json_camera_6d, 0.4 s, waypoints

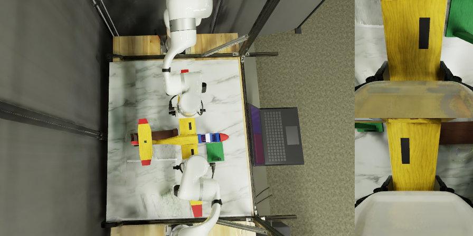R 44 -18 1092, -1 13 99, -100 7 -2, 76. L 63 223 1055, -1 21 98, 100 -8 3, 76. Camera 1284, 0 -17 -98
{"right": {"position": [0.044, -0.018, 1.092], "rotation": [0.074, 0.989, -0.131, -0.997, 0.073, -0.018], "gripper": 0.076}, "left": {"position": [0.063, 0.223, 1.055], "rotation": [-0.087, -0.975, 0.206, 0.996, -0.083, 0.026], "gripper": 0.076}}

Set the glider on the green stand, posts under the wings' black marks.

{"right": {"position": [0.188, 0.015, 1.105], "rotation": [0.072, 0.989, -0.131, -0.997, 0.070, -0.019], "gripper": 0.035}, "left": {"position": [0.204, 0.257, 1.070], "rotation": [-0.073, -0.976, 0.206, 0.997, -0.070, 0.024], "gripper": 0.035}}
